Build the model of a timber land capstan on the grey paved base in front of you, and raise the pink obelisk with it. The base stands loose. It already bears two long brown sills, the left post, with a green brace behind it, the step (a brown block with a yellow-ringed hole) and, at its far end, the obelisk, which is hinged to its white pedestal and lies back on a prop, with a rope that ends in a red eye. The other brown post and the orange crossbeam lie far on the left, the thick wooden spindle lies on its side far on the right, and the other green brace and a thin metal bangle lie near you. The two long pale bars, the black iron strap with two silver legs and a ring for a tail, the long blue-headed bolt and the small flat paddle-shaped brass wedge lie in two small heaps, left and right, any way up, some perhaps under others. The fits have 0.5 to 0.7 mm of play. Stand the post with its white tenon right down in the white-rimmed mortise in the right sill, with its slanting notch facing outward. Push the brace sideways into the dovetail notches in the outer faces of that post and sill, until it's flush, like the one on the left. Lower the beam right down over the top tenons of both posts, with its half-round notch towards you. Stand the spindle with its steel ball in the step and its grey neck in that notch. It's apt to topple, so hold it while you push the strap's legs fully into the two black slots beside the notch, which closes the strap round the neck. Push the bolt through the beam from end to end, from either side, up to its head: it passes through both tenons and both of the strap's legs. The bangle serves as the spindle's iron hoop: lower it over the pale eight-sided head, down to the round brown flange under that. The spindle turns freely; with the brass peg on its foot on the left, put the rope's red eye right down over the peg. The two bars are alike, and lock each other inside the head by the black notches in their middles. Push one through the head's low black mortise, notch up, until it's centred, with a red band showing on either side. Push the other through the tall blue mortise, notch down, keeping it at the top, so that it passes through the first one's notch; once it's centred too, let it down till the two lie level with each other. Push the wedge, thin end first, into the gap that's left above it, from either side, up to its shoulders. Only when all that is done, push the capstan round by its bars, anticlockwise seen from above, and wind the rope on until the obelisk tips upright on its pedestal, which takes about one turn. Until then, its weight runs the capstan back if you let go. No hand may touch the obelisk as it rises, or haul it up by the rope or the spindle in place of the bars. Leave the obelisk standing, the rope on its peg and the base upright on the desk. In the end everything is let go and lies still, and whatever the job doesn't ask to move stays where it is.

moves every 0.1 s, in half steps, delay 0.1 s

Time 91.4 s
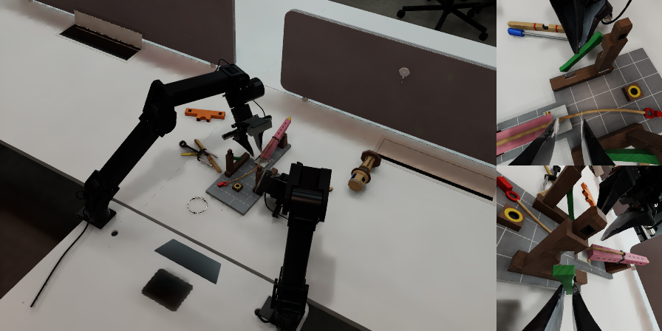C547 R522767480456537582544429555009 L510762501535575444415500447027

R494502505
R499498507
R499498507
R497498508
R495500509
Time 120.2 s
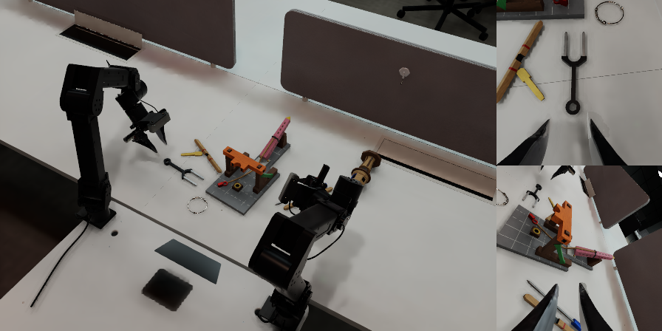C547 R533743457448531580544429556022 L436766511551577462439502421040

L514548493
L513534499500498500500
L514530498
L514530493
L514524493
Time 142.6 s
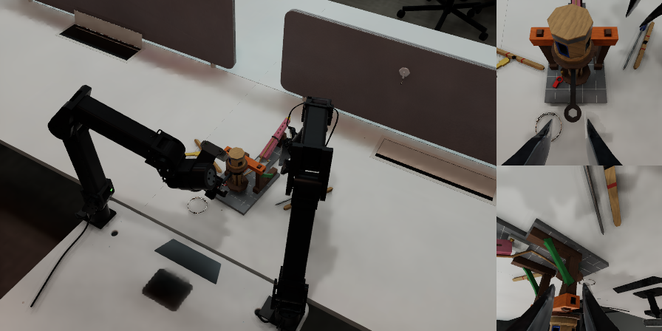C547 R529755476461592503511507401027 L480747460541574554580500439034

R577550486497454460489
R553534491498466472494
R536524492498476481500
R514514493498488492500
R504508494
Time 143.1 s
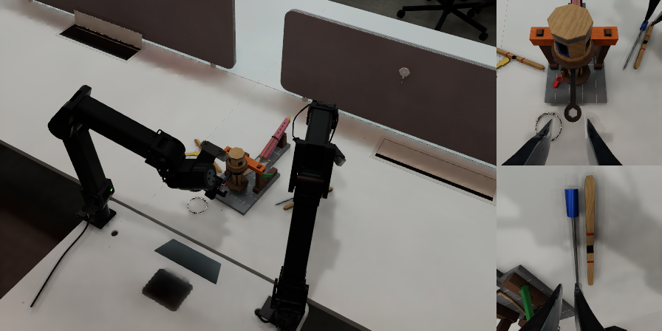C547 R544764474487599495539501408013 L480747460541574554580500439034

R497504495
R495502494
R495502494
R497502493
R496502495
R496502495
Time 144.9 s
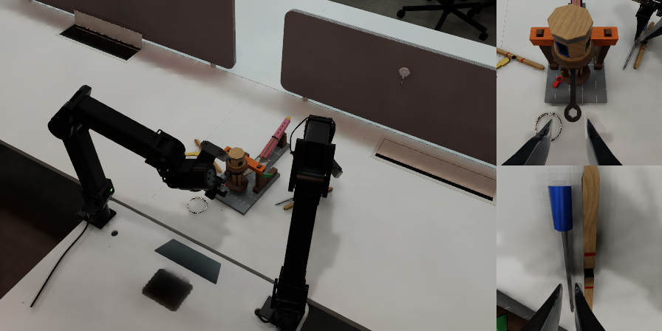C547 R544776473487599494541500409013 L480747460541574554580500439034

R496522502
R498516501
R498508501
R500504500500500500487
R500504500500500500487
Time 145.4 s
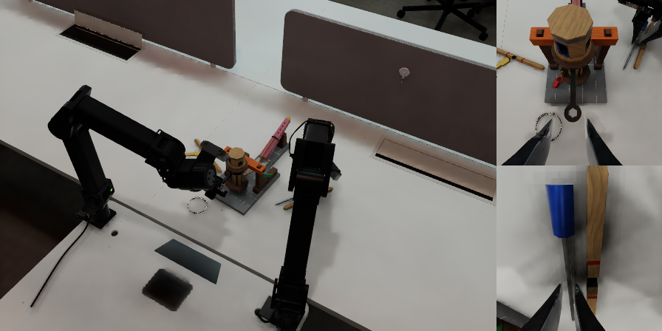C547 R543778473487599494541500409009 L480747460541574554580500439034

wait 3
R500494500
R499484498
R500464500
R500448500
R500458500
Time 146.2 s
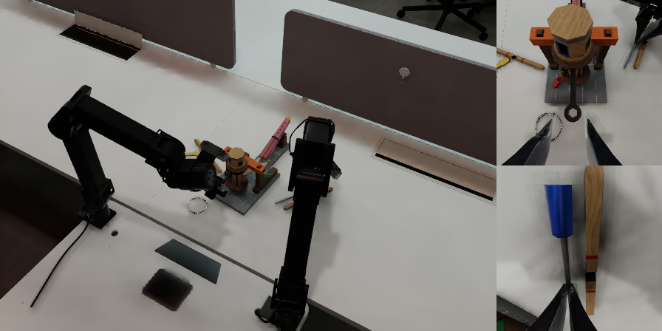C547 R543775473487599493541499409004 L480747460541574554580500439034

R499478498
R499490498
R500492500
R498492501
R498492501
R501492502
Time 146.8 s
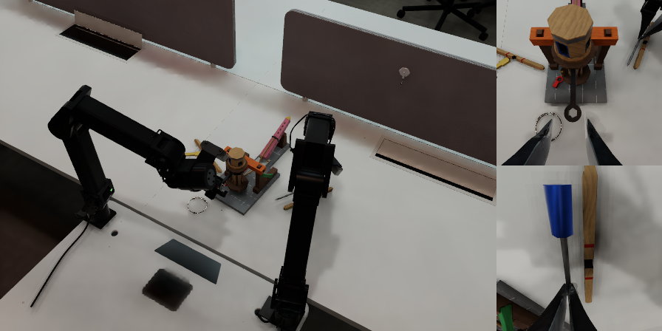C547 R543772473487599493541499409004 L480747460541574554580500439034

R501494502
hold
hold
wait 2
R493502470499520498497
R487502440499540498497
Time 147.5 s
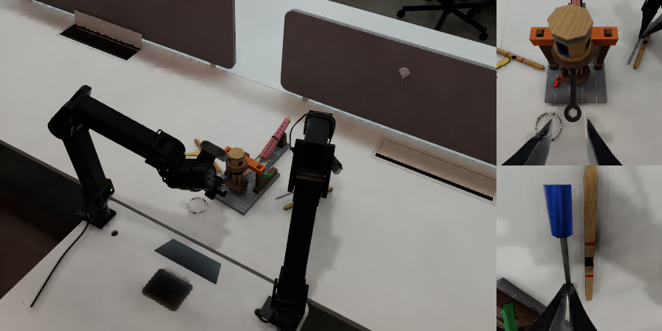C547 R543771472487599494539499408004 L480747460541574554580500439034

R484502428499552498497
R484504432501554497497
R485510434501552497497
R486516436502552499497
R492530460502536499497
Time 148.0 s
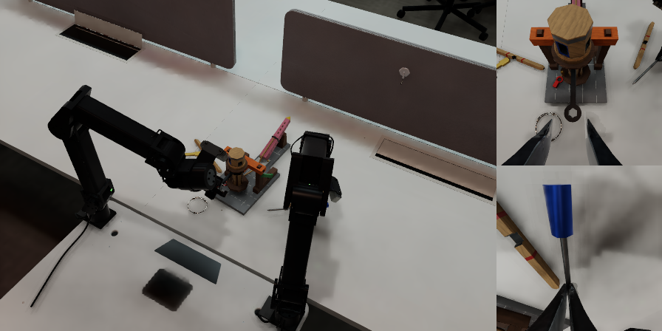C547 R538772454487599498503498400004 L480747460541574554580500439034

R499540483502522499497
R502536499502510499497
R501526502
R501516502499502498514
R502512499499500498512
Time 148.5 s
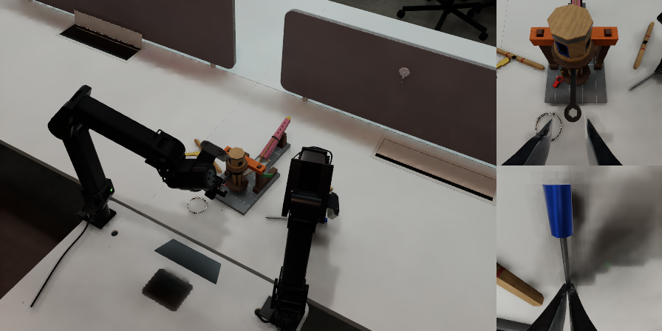C547 R537777450488599501490500401004 L480747460541574554580500439034

R502508499499500498508
R501508497
R501508497
R503508496
R504488498
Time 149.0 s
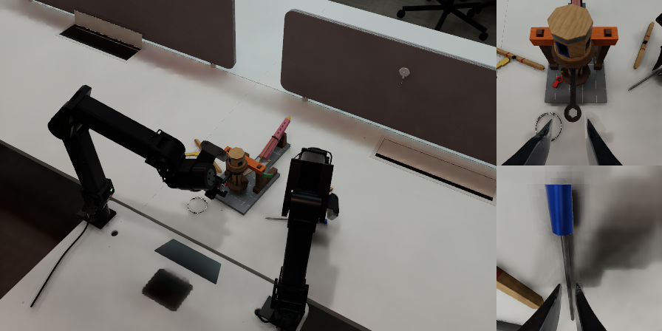C547 R537778450488599501489500401015 L480747460541574554580500439034

R505468497
R505456497
R507454497
R505472496
R502488495
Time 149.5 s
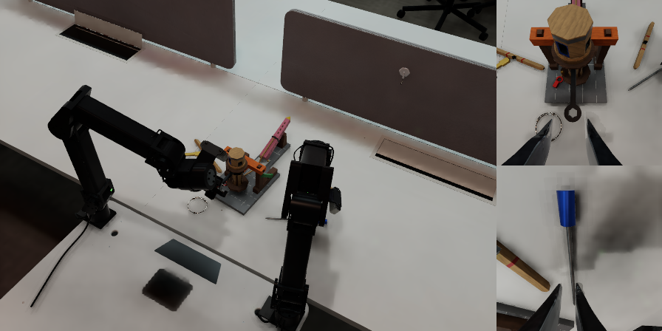C547 R538771450489599501489500401015 L480747460541574554580500439034

R500498496
hold
hold
R530490497502498514506
R557484493504498527506
R541490494502498523500
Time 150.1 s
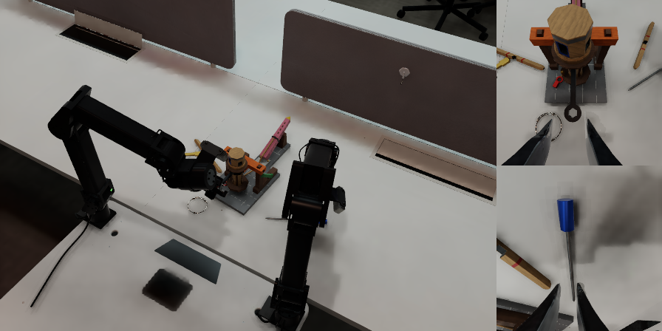C547 R543769450484599502488500401019 L480747460541574554580500439034

R528492494502494523506
R531490496504494527506
R542490496505498524500
R518494496503496516500
R512492497502496514506
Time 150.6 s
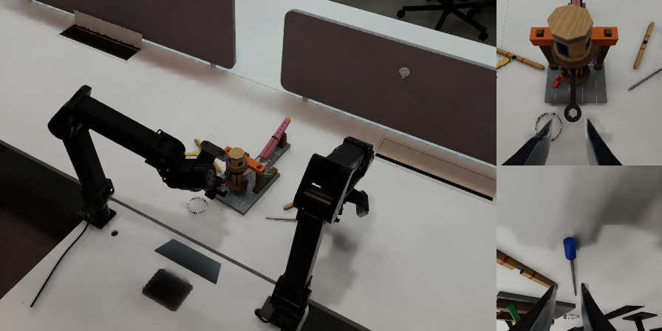C547 R553767448468595504488500401026 L480747460541574554580500439034

R513492500502498514506
R519494498502500514500
R513496499501498513500
R508496498501498513500
R508496498501498513500
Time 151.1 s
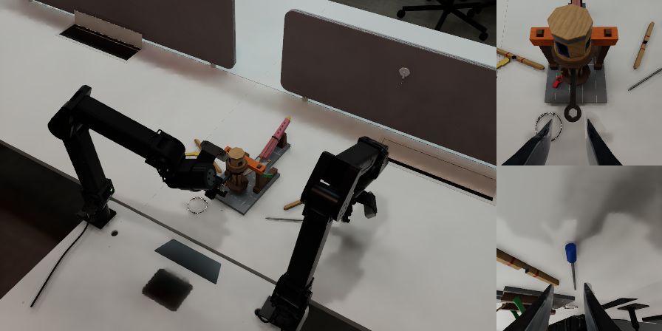C547 R557766448460592505489500401031 L480747460541574554580500439034

R508494498501498513500
R508494498502500510500
R504496500502500508500
R498498501501500506500
R495500503
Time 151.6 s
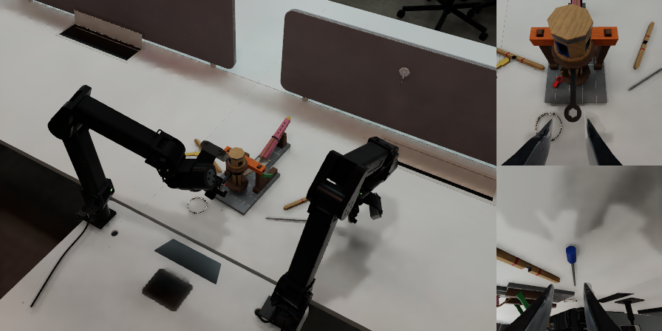C547 R561765448455589505490500401031 L480747460541574554580500439034

R495498503
R496498502
R496498502
hold
hold
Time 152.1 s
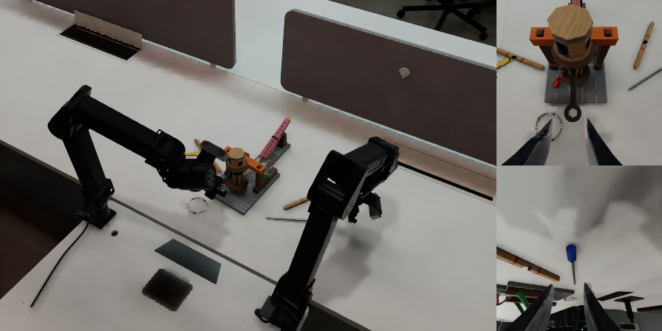C547 R560765448454588505490500401031 L480747460541574554580500439034

hold
hold
R494530501
R487558501
R490552502
R494538507499500498500
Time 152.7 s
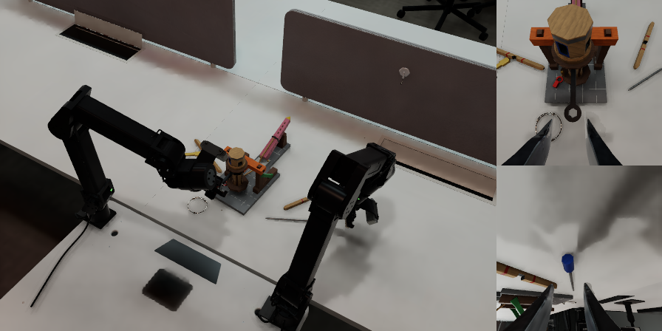C547 R558771447453588504490500400031 L480747460541574554580500439034

R493534508
R490534502
R490528502
R495516503
R499506503
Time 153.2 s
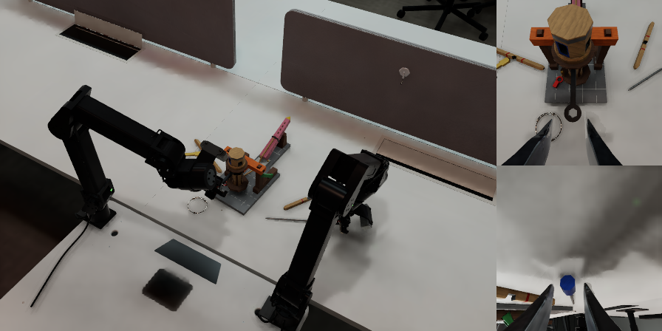C547 R556778448453588504491499400031 L480747460541574554580500439034

R498502501499502498469
R498502501499502498469
R500502500499502498483
R500502500499502498488
R500502500502500499488
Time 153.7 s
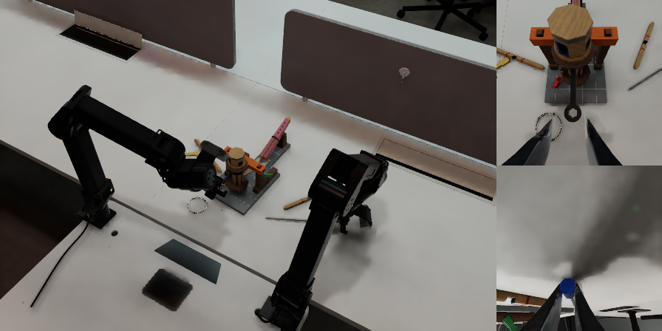C547 R556778448453588504490499401013 L480747460541574554580500439034

R501500502502500499488
R503492501
R502484499
R500464500
R497446499
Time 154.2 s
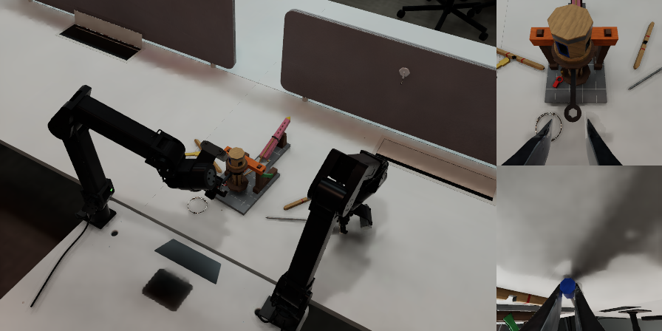C547 R556777448454588505490500401013 L480747460541574554580500439034

R496460497
R496482495
R498496496
R499496498
R497496499
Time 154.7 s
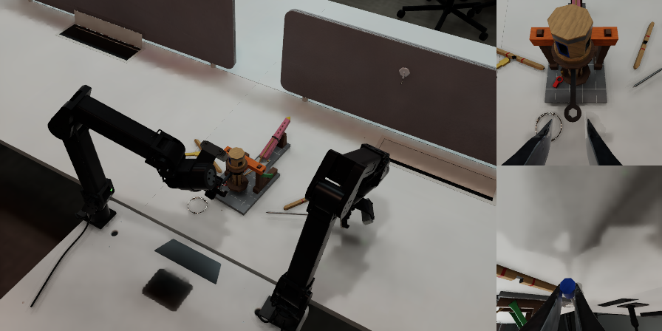C547 R556771448454589505490500401013 L480747460541574554580500439034

hold
hold
hold
hold
R489476501501520502490 L495504489515512484500
R481454502504542503490 L491508480529524469500
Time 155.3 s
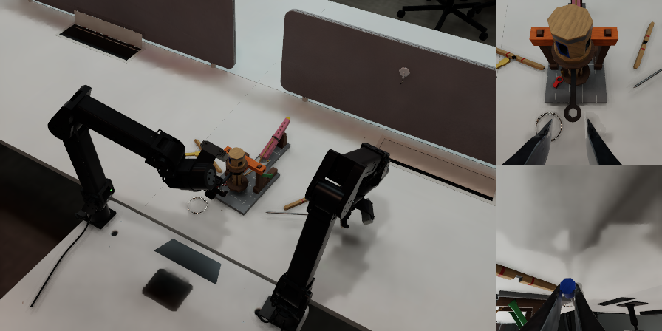C547 R556771448454588505488499401013 L480748460543572554579500439034

R476438505504554503490 L494504474538532458494
R478440506504558503490 L499498474540532453494
R480450505504552503490 L502494475535528457493
R483456506504548503490 L502492477531524461500
R487470506502534504490 L503488483521518470500
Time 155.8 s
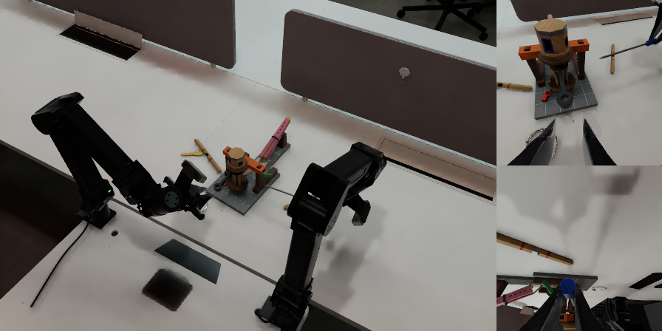C547 R551757448459588525452502412013 L476751454573539556561500421027

R494478505502524504490 L503488488515512480500
R497492504501514502490 L506490493507506488500
R500498504503506501490 L503496496504502494500
R502500504
hold
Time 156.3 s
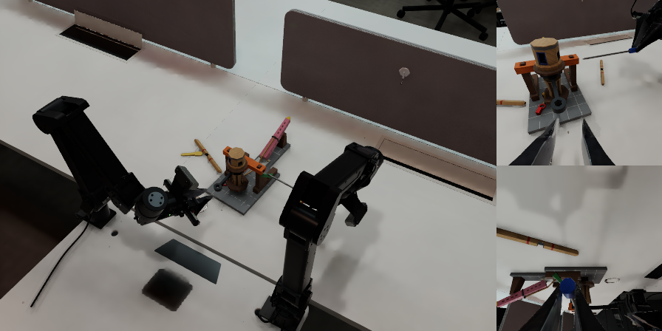C547 R549753448461587531440502420013 L477749452581525553555500417026

hold
hold
hold
hold
hold
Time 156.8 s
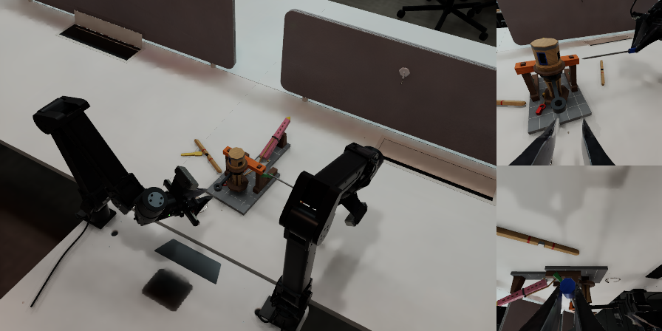C547 R549753449461587531440502420013 L477749452581525553555500417026

hold
R495500504
R489500510
R490500507
R494500505
R495500504
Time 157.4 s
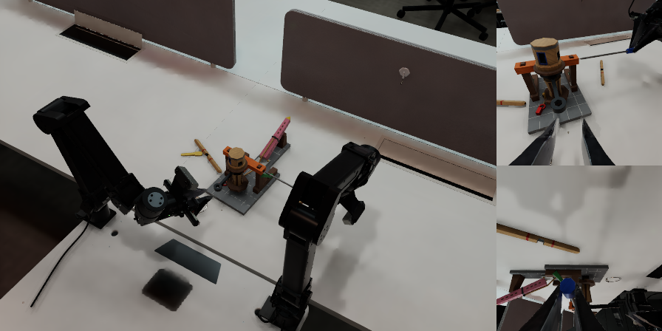C547 R548753450461587532440502420013 L477749452581525553555500417026

R494500505
R492500506
R492500506499502498490
R491500509
R496502506
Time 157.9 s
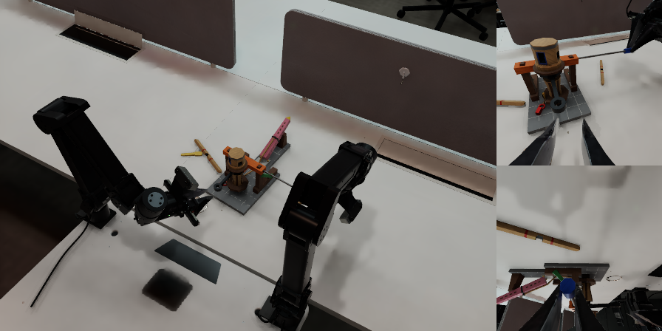C547 R546753451461587532440503420014 L477749452581525553555500416026

hold
hold
hold
R489502510
R479502516
R474500521
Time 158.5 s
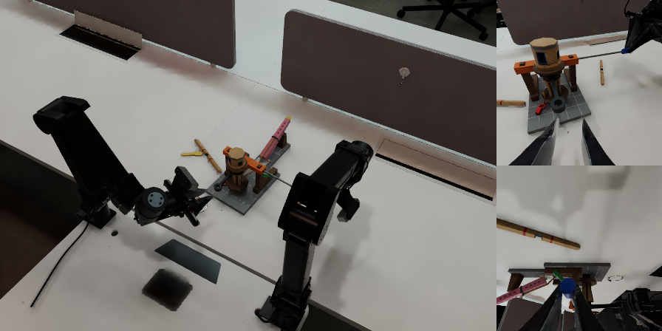C547 R544753453462587532440503420014 L477749452581525553555500416026

R476500520
R478500519
R482500517
R486502513
R490502511
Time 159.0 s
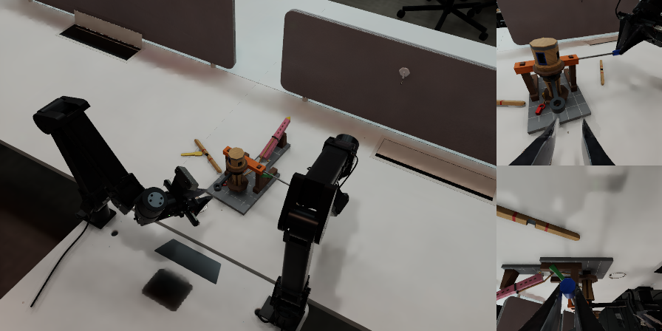C547 R538753457462587532440503420014 L477749452581525553555500416026

R490500511
R490500511
R492500511
R493502510
R493502510
